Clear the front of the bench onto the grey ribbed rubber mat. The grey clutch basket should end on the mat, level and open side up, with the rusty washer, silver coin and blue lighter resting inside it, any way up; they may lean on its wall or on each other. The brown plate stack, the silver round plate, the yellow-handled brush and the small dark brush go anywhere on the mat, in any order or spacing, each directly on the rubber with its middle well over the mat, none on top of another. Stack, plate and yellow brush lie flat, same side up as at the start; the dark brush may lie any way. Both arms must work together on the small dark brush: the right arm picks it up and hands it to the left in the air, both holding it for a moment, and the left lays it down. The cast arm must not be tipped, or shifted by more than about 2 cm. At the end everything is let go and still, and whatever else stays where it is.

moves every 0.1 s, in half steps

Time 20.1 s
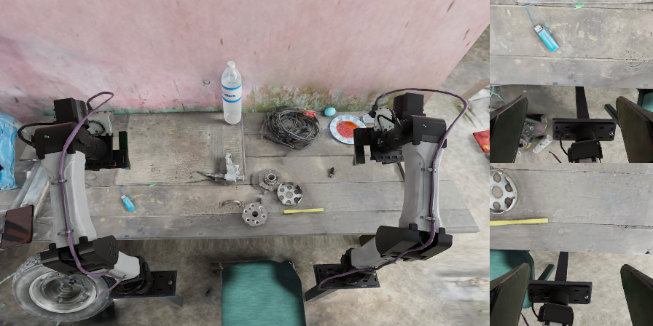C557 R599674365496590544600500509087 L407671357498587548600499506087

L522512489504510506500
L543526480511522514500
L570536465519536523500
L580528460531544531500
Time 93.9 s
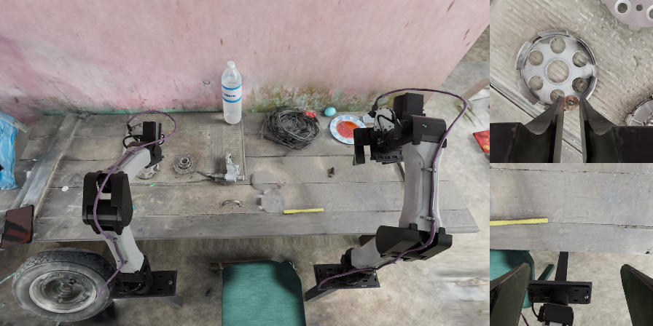C557 R599674365496590544600500509087 L406729399454574549578507563015

L466516548512502495490
L494522542514506495490
L508498540518508495490
L511486532516508495490
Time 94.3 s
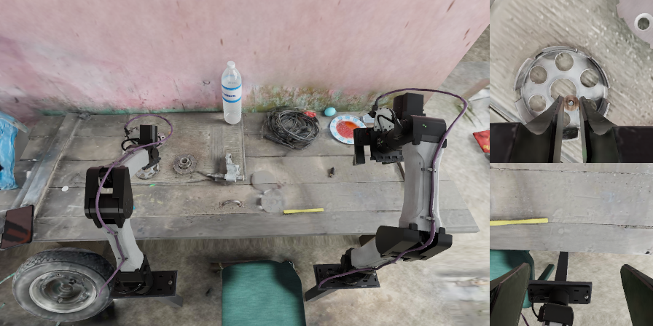C557 R599674365496590544600500509087 L402735402453573549576507564015

L511478528512508495490
L511478526510508496490
L511480524510508496490
L511480524510508496490
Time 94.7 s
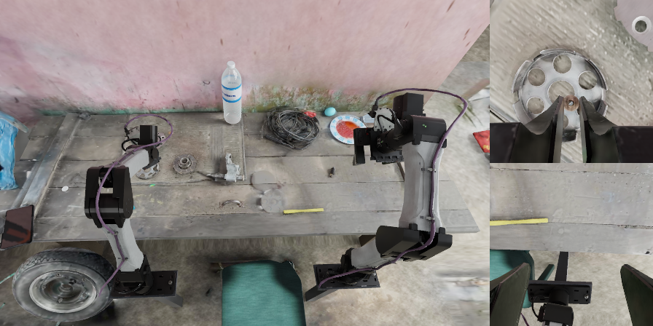C557 R599674365496590544600500509087 L402735402453573550576506564015

L511478522510508496490
L511480522508508496490
L511480520508508496490
L511480520508508496490
L511478520508508496490
L511478520508508496490
L511480520508508496490
L511480520508508496490
L511480520508508496490
L511480520508508496490
L511480520508508496490
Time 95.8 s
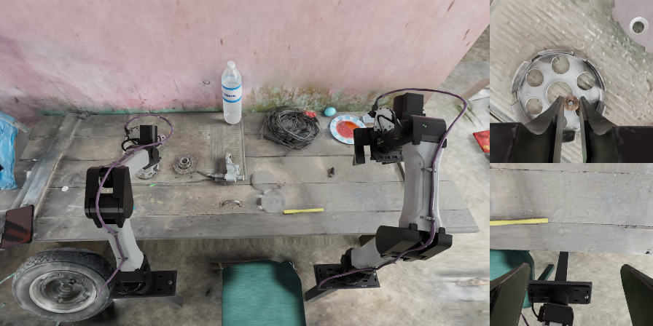C557 R599674365496590544600500509087 L402735403454573550577505564015

L509480520508506496490
L507480518508504498490
L505480514508504498490
L503480514506502500490
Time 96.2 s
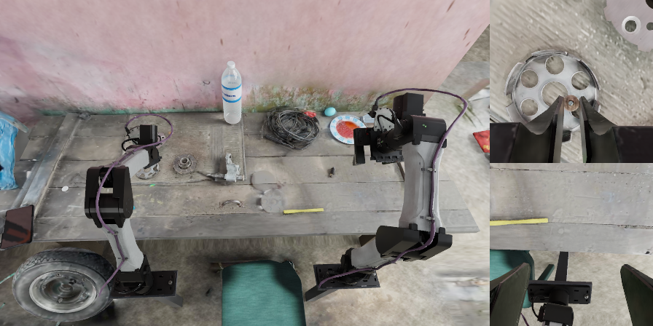C557 R599674365496590544600500509087 L403735404456573552578504562015

L501480512506502500490
L500480510
L500480510
L500480510
R484522495504482504500 L502492510506504500490
R465546490508462510500 L504504508506506500490
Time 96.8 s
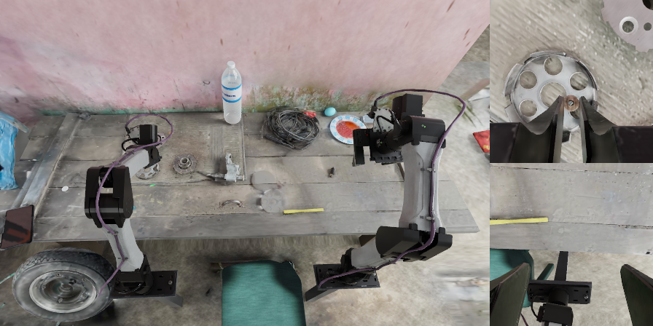C557 R598676364494590542599501511087 L403735404456573553579503561015

R447564486515444515491 L504514506506506500490
R436558493525432519491 L502526498502506500490
R432554501533426521486 L502528498
R428554507535422522491 L500528500
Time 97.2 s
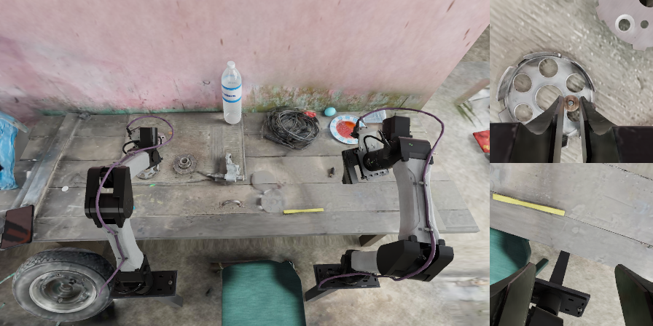C557 R590690359474588539592510539073 L404737405457572555580502559015

R428556507535420522486 L498528500
R426556507535418524490 L498528496
R424558503535418524485 L498522496
R424556499537418526490 L498516496
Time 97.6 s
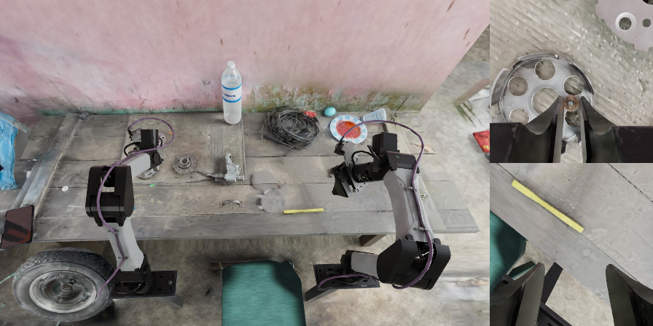C557 R582703357451581532571515569056 L404739405458571556581501559015

R424556497537418526488 L498512496498500500514
R422556496537418526493 L498512494498502500510
R422560494535418528500 L498512494498500500508
R422568492529418529500 L500510494
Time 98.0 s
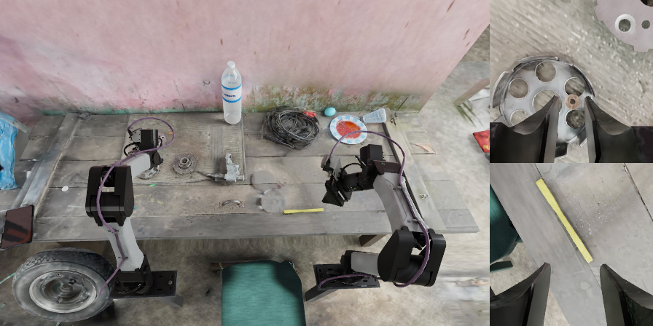C557 R573714355433572519539511592047 L404739405458571556581502559025

R432576491527420529500 L500482492
R442578491527420529500 L500456492
R458570494523440525500 L485422487496498496500
R470562495519456521500 L469388485496498494500
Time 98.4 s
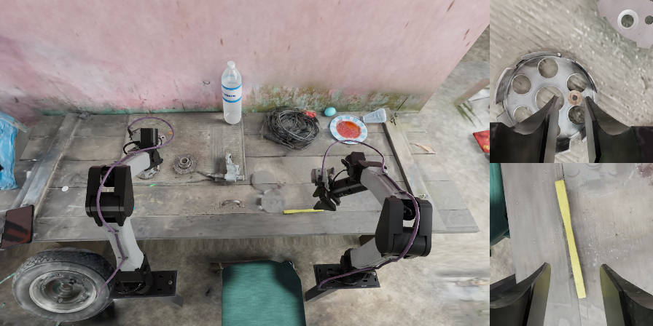C557 R567727355424565501507506600047 L404739404458573554581503559025

R476534493515474517500 L423386471496494492505
R480514495511484516500 L382406453494492492505
R482500493505492514500 L359446432488492491509
R482498491499494512500 L357472426483496489506
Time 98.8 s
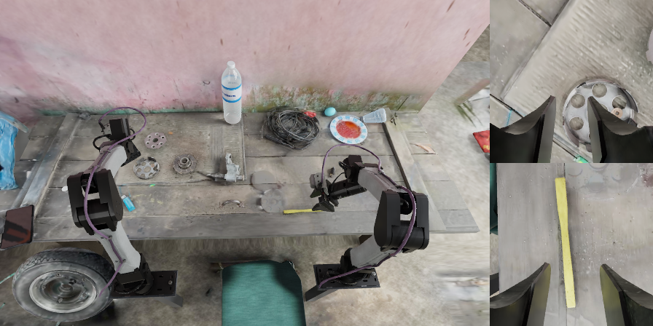C557 R566731356422563499497498600047 L383726399457575550576501565033

R483498487496496510500 L367476432485500487509
R483500487494498510500 L371472442487502487506
R483500487494498510500 L373478446487504487510
R483500485492498510500 L373496446485504487507
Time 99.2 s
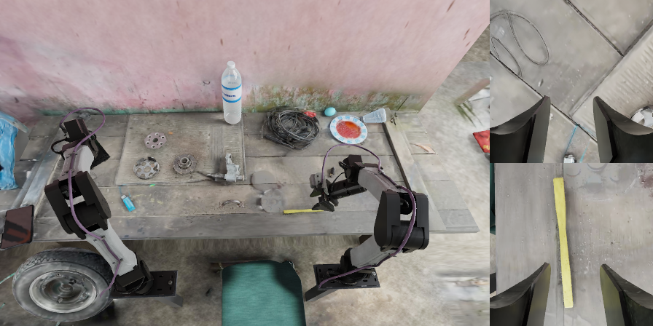C557 R566731357422563499497497600047 L357721391457578545572500569044

R483500483492498510500 L377516439481504483506
R483500483492498510500 L377522437481502481500
R483500483492498510500 L385518441483502481500
R483500483492498510500 L391516443483504483500
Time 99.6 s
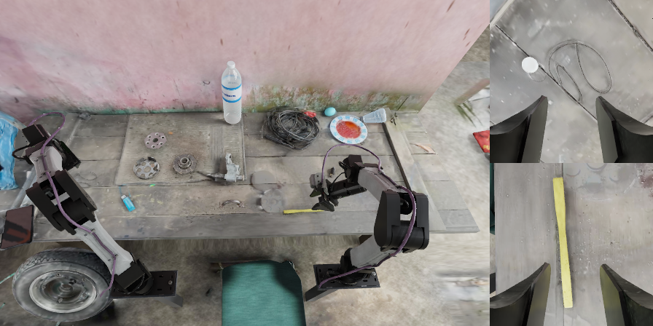C557 R566731357422563499497497600047 L332723383459583539569501572048

R483500483492498510500 L424534453485504483500
R485500485492498510500 L450550464485504483500
R489498488494498506500 L487566479487506483500
R496500492494500504500 L504568490491506484500
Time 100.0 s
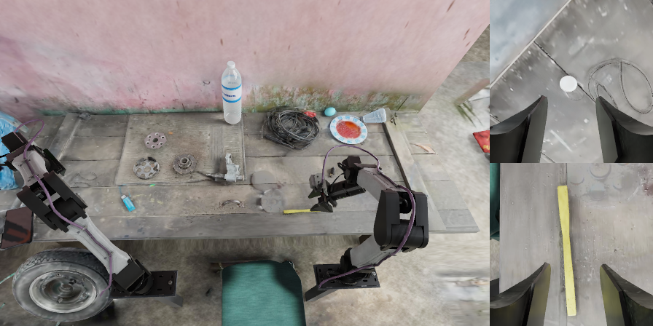C557 R564731356420560498496498600047 L321729378462586534568501573048

R498498492 L514544495493504488500
R498500492 L512524497498504492500
R498500492 L512516499498502494500
R500500492 L512516497498502494500
R500500492 L512516497498502494500
R500500492 L510516498498502494500
R500500492 L510516498498502494500
R500500492 L510516498498502494500
R500500492 L510516498498502494500
R500500492 L510516498498502494500
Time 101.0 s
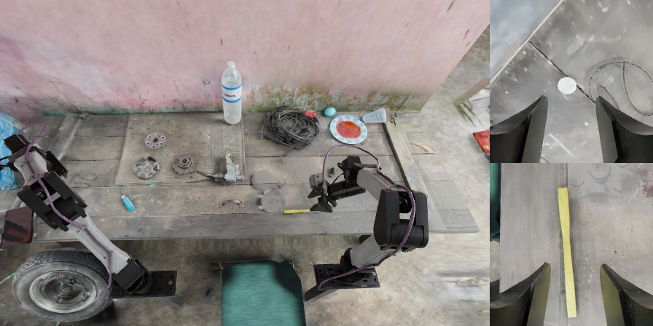C557 R564731356420559498496499600047 L321732378464587533569501572048

R500500492 L510516498498502494500
R500500494 L510514496
R500500496 L508510496
L506506496
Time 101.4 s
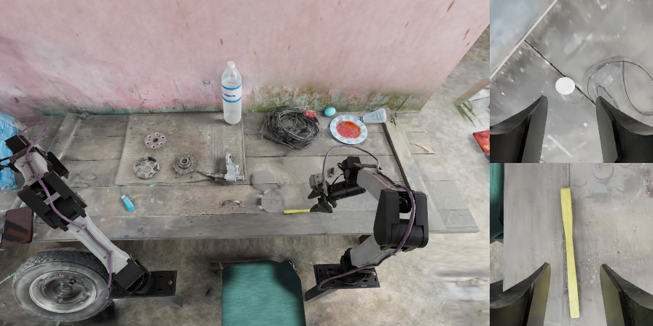C557 R564731355419559497496500600047 L322733378466588533570500572048

L506504496
L506504496
L504504496
L504504496
L504504496
L504502496
L504502496
L504502496
L506502496
L506502496
L506502496
R492518496500492500500 L499518488498498498500
R486536491500486500500 L495534478
R484550491502484500500 L493544480500496500500
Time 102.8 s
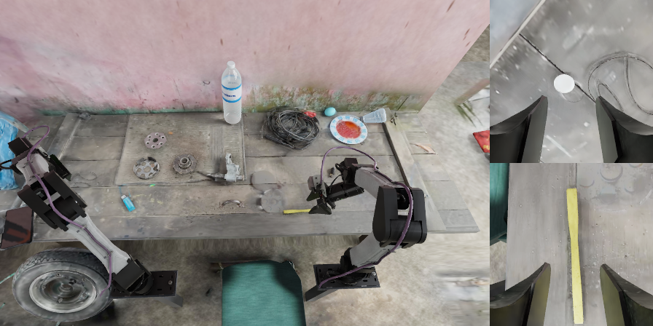C557 R563734353419559492493504600047 L324738376468589531570500571048

R488552497506486500500 L485540487
R495546512512490499500 L480528497504496506500
R499540520514494499500 L478522507506496506500
R503534522514496499500 L482518509506498506500
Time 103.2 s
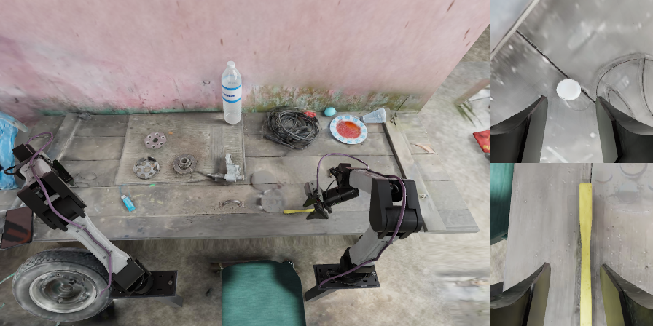C557 R562741351420558487488506599047 L323743375468589531570500572048

R505530520514496499500 L488520509504498504500
R503520520514498499500 L490512504
R503514518512498497500 L494512502
R503508518512500497500 L496512500
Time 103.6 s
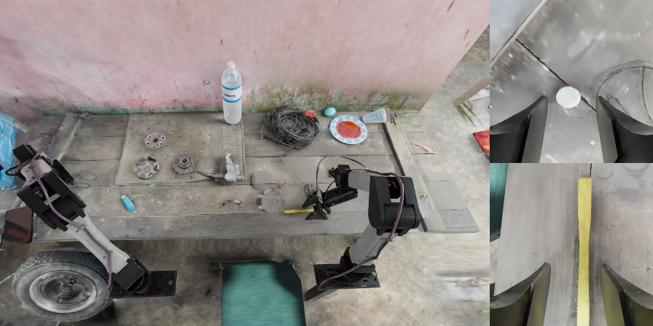C557 R561743351419558487487504599047 L322743376466588533570500572048

R505508516510500498500 L496512498
R505508514510500498500 L498512498
R505508514510500498500 L498512498
R505508514510500498500 L498512498
R505508514508500498500 L498512498
R507508514508500496500 L498512498
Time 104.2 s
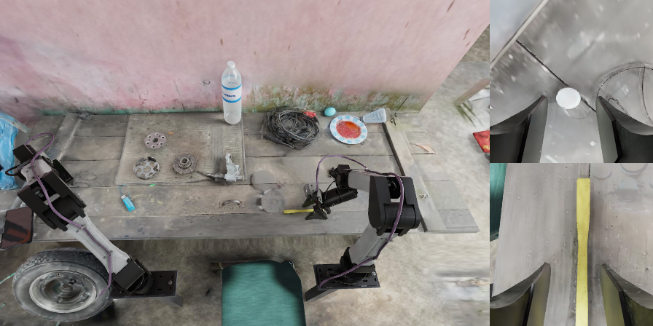C557 R561743352419557487487504599047 L322743376466588533570500572048

R507508514508500496500 L498512496
R507508514508500496500 L500512496
R507508514508500496500 L500512494
R507508514508500496500 L502512494
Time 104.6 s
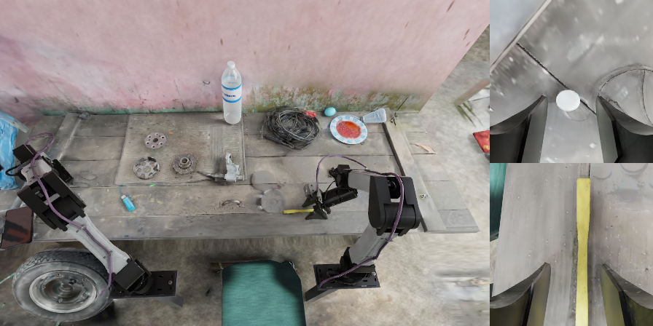C557 R561743352419557488487503599047 L322743377466588534570500572048

R505508514508500496500 L502512494
R504506510506500496500 L502512494
R504506506 L502512494
R506506504 L502512494
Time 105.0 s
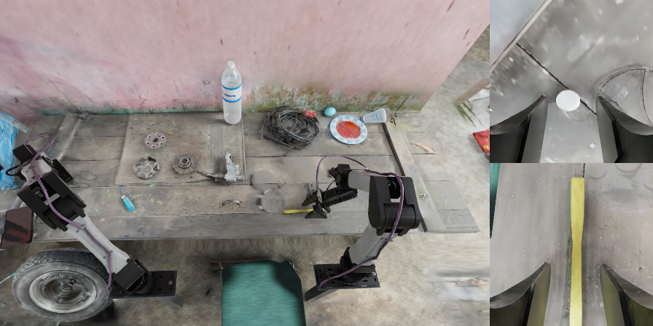C557 R561743353419558489487501599047 L322743377466588534570500572048

R506506504 L502512494
R506506504 L502512494
R506506502 L502512494
R506506502 L502512492
R504506502 L502512494
R504506502 L502512494
R506506502 L502512492
R506506504 L502512492
R506506502502500496460 L502512494498498498460
R504506502502500496460 L502512494498498498460
R506504498500500496470 L504512492496498498468
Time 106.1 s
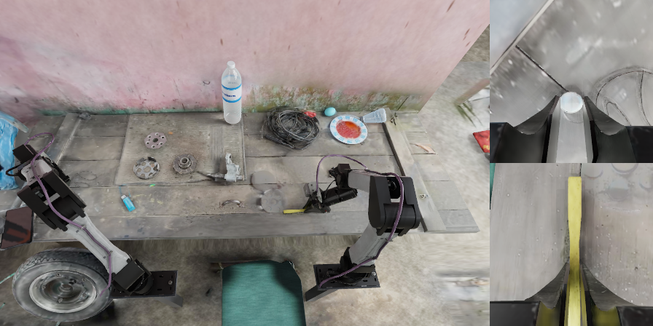C557 R561743354419558490487499599009 L321743377465587535570499572022

R506504496498500496492 L504512490496498496479
R506504496498500496492 L504512490496498498479
R504504496498500496492 L504512490496498498479
R504504496 L504512490496498498490
R504504496 L503512488494498496490
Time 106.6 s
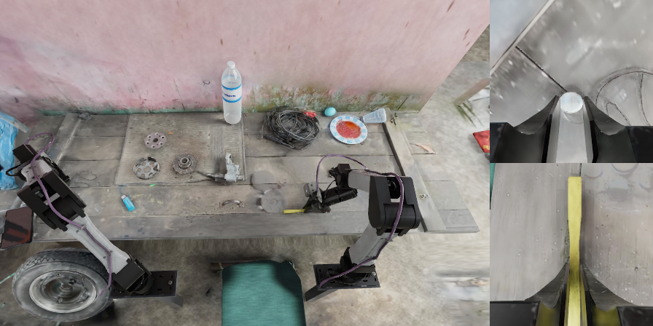C557 R561743354419558490487499599009 L321743377465587535570499572022

R506504496 L503512488494496496490
R506504496 L503512488494496496490
R504504496 L503512488494498496490
R504504496 L503512488494498496490
R504504496 L503512488496498496490
R506504496 L503512488494496496490
R506504496 L503512488494496496490
R504504496 L503512488494498496490
R504504496 L503512488496498496490
R504504496 L503512488494498496490
R506504496 L503512488494496496490
R506504496 L503512488496496496490
R506504496 L503512488494498496490
R504504496 L503512488494498496490
R504504496 L503512488494498496490
R504504496 L503512488494496496490
R504504496 L503512488494496496490
R504504496 L503512488494498496490
R504504496 L503512488496498496490
R506504496 L503512488494498496490
R506476496 L507484486494498496490
R504450496 L509456484494498496490
R494412506500506498492 L529418487494500496490
R481376521502512504492 L546380492496502498490
R447378558502522508492 L585364512500506502490
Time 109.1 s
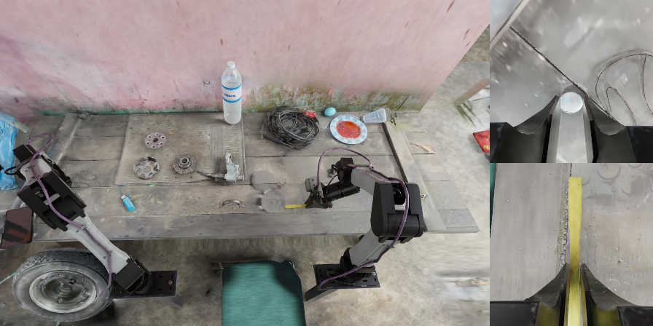C557 R561734357420560494490497599010 L326742375471591531570499571022

R416398580497528514492 L618350533504508508490
R390432601495532518492 L648364549506508510490
R384446625499538520492 L662398547504506508490
R378454646503540522492 L660434537500502506490
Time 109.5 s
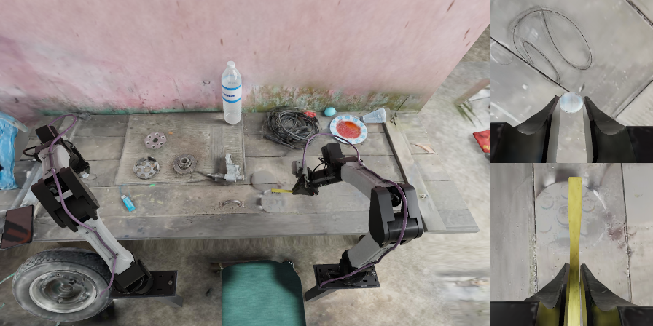C557 R547728368419558501502501600010 L350729385473589536577497563022

R379462658507542522492 L649454529500498506490
R379462664511542522492 L642452534502496508490
R379460668515542521492 L638444540506496510490
R377454670517542521492 L630442544511496512490
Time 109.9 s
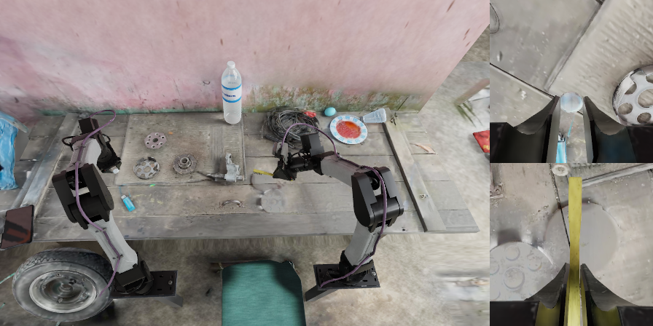C557 R530730388417554515520503598010 L377730392477591534581499558022

R377452670519542521492 L626446538511494512490
R379450666519542521492 L595466530509492512490
R381450663519542521492 L567482525511492512490
R381450660517540521492 L525498515510490510490
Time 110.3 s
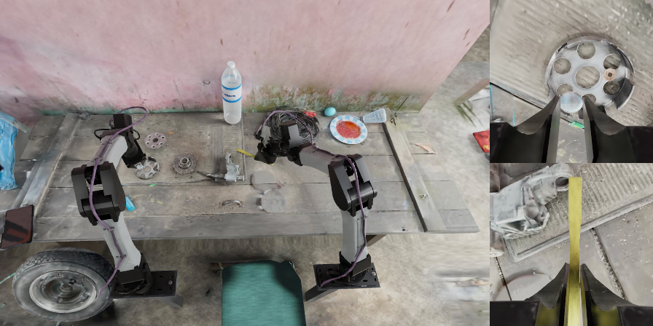C557 R512730409419550531536501593010 L397732397478591535584499554022

R383452657517540521492 L496512510510488510490
R388456647517540519492 L480500511510488510490
R394462637515538519492 L481488513510490510490
R409470620513534517492 L481478513508492510490
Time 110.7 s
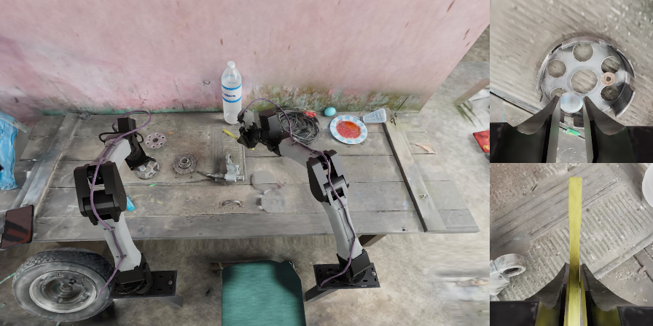C557 R494729431422543546551499586010 L397735397477590536583499556022

R423480604509532516492 L482478509506492510490
R453504568505526512492 L484480505504494510490
R474522539502520508492 L484480505504494508490
R487530519502514506492 L484480505504494508490
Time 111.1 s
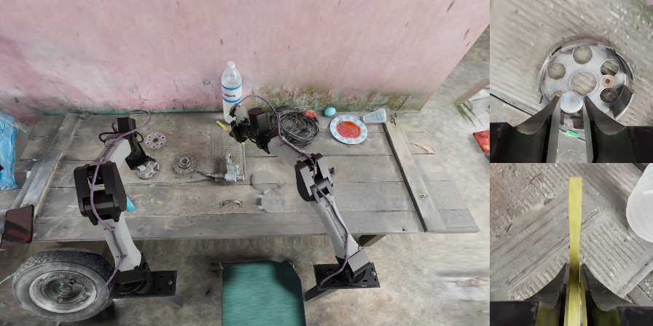C557 R487734440427541554560500580010 L397735398477590537583499556022

R487520519506508506492 L484480505504494508490
R485512517508506508492 L484480505504494508490
R483506517512504509492 L484480505504494508490
R481500519514504509492 L484480505504494508490
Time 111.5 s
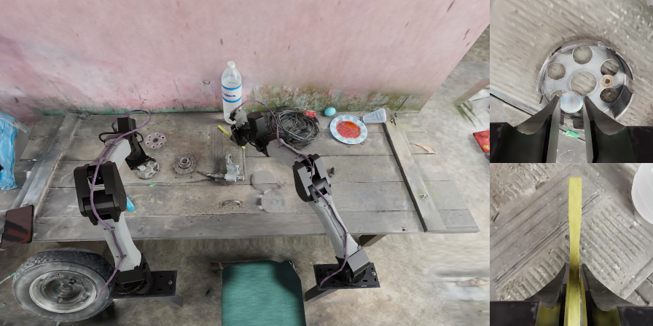C557 R488740440428543555561502579010 L397735398476590537583499556022

R481500517514502509492 L484480505504494508490
R481508515512502509492 L486482505504494508490
R483514513510502508492 L490482504504496506490
R483518513510502508492 L492482506504496504490
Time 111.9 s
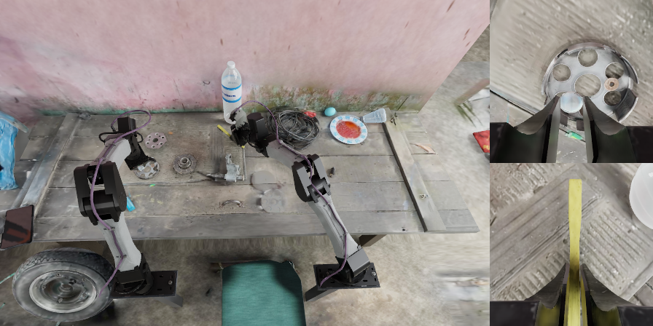C557 R487740441428541556562501579010 L396735398474589536582501558022

R484520511510502506492 L496482506
R484518511508502506492 L496484506
R484514509508502506491 L496484506
R486512509508502506491 L498484506
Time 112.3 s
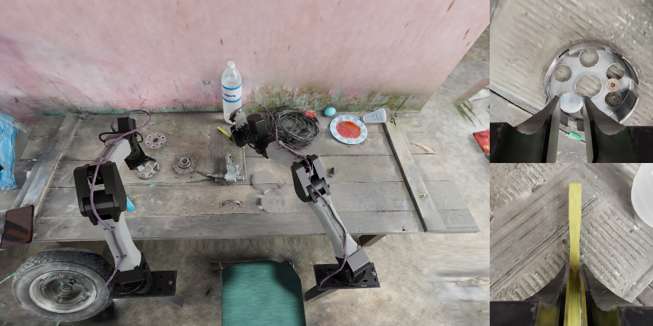C557 R487742441428540556562501579010 L396735398473589536581501558022

R486508509508502506491 L498484506
R486508507508502506491 L498484506
R486506509508502506492 L498484506
R486506507508502506492 L498484506
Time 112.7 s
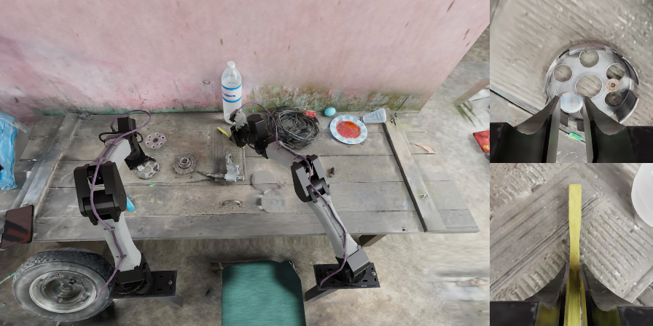C557 R487742441428540556562501579010 L395735398473589536581501558022

R486506507508502506492 L498484506
R488506507508502506492 L498484506
R486506507508502504492 L498484506
R486506507506502504492 L498484506
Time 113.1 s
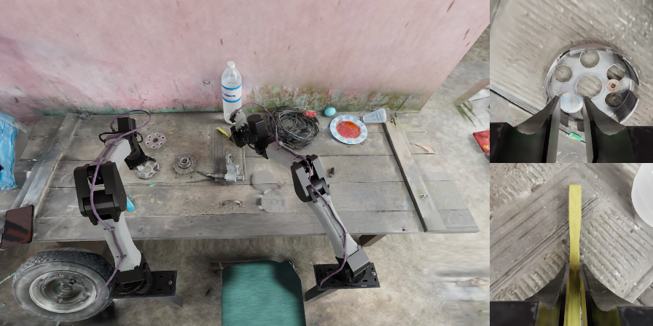C557 R487742441428540556562501579010 L395735398472589536581501559022

R488504507506502504492 L500486506
R486504507506502504492 L500486504
R488504507506502504492 L500488504
R488504507506502504492 L500488502
R486504507506502504492 L500488502
R488504507506502504492 L500488502
R488504507506502504492 L500488502
R488504507506502504492 L500488502
R488504507506502504492 L500488502
R488504507506502504492 L500490502
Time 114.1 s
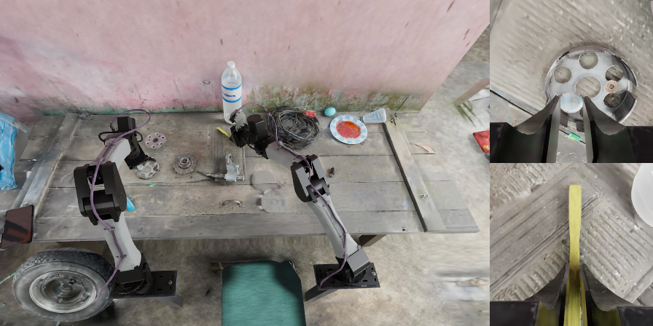C557 R487742442428539557562500579010 L395734398472589537581501559022

R488504507506502504492 L500490502
R490504504 L500492500
R492504502 L500492500
R492504502 L502494498
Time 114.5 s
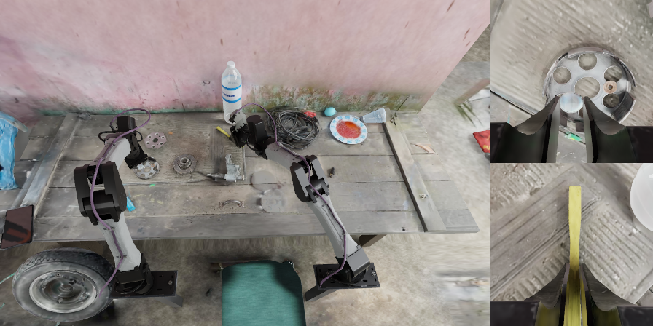C557 R486742442428538558562499578010 L395734399472589537581501559022

R492504502 L502494498
R492504502502500502540 L502506498
R492504502502500502540 L504518496
R494502502502500502537 L504528494
R500500506502502502508 L506538494
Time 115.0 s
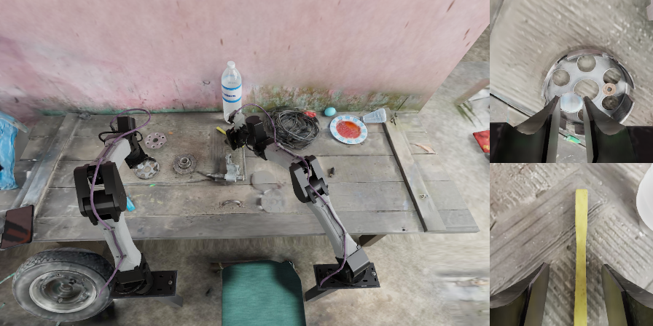C557 R485742441427537557561500579052 L395735399472588538581500559022

R502468508508502510505 L506542490
R502436508517502519500 L504542492498498500490
R502402508521502527500 L502540492
R504368506523502531500 L502540492
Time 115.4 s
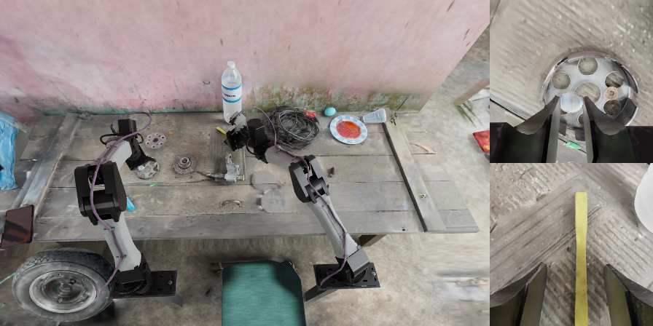C557 R485742441425531559562499578054 L395737399471587539580500559022

R502346506521502529500 L502540490
R496324508525500531500 L503538488
R516312505525506527500 L503538486494500498514
R536310498523512521500 L505538486494500498510
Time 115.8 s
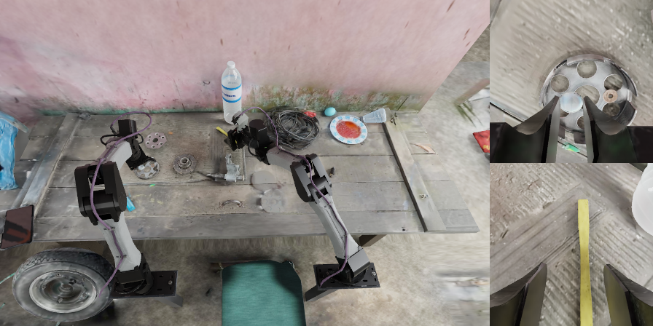C557 R486737439425527560563503577054 L395737400471587540580499560028

R581324484519524517500 L505534484494500498508
R615338481519536515500 L505532486494500498500
R651358475517546513500 L503500486492500498500
R671368480519554511500 L505472486494500498500
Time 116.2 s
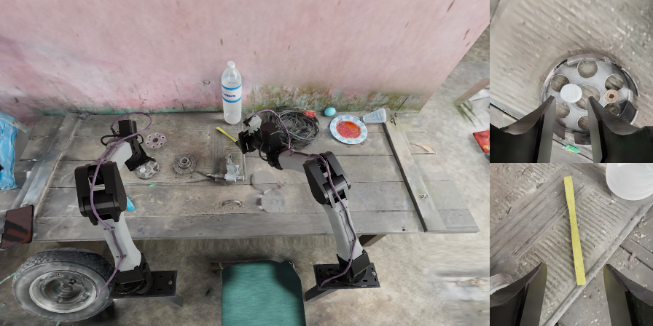C557 R502731429435531569573504568054 L395737399471587540580499560031

R679376478518556509500 L503434470490500496500
R677380476518558509500 L498400456490500494500
R675384474516558509500 L490410402488498491515
R675392470516558509500 L477440353483498489515
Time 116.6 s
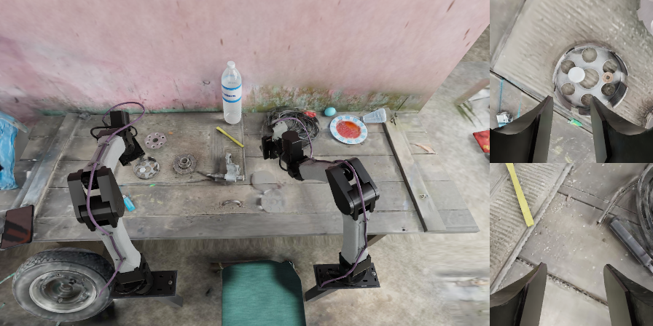C557 R529727420456535583589502546054 L392722395470586541579498562041

R679400466514558507500 L476488317477498485518
R681410464514558505500 L483524311471504481509
R680416460512558503500 L499556350473508481506
R682428454508556504500 L507572386477510481500
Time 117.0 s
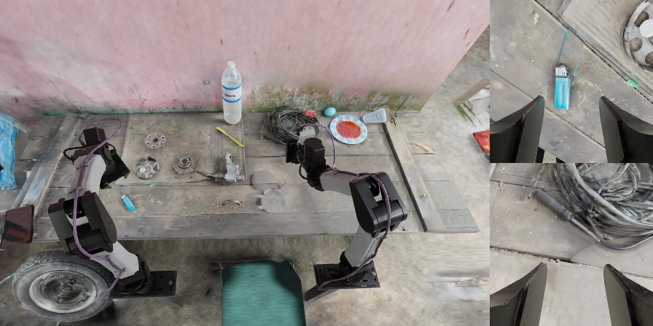C557 R555721412480536591598501521054 L385720369470590531575502566054

R682444448504556502500 L517582433483512483500
R682458442500556500500 L517584467489512486500
R673480438498554498500 L516558493498510490500
R665496437496552498500 L514540503502510490500
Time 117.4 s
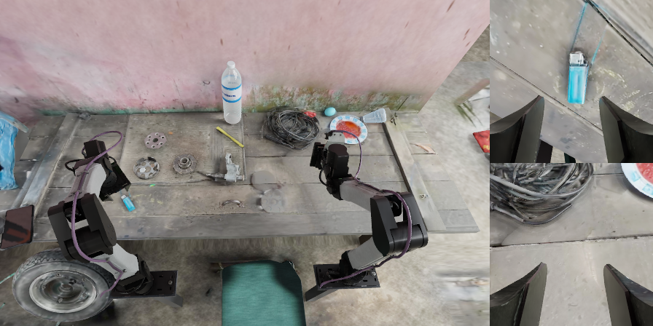C557 R582720404506538592600499494054 L386728363474593527576503565054

R628524450498546498500 L514532501500508490500
R592544464500540498500 L514532495498508490500
R549544482504528498500 L516532491496506490500
R530536501510520500500 L516534489494506490500
